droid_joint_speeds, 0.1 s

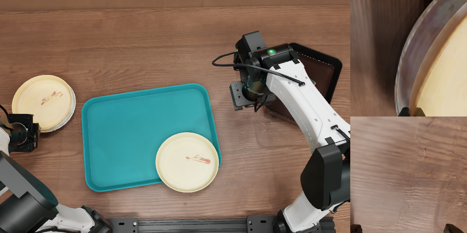R joints 16 104 87 -72 -2 7, 334 -153 130, 4 0 -100, 15 -99 0, 50. L joints 43 99 59 -36 15 -47, 289 454 57, 38 -4 -92, 92 -4 38, 4. Camera 27 41 900, 33 0 -94, -2 -100 -1

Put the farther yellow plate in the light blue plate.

[0.00, 0.00, 0.00, 0.00, 0.00, 0.00, 0.47, 0.00, 0.01, -0.09, 0.12, -0.01, -0.02, 1.00]
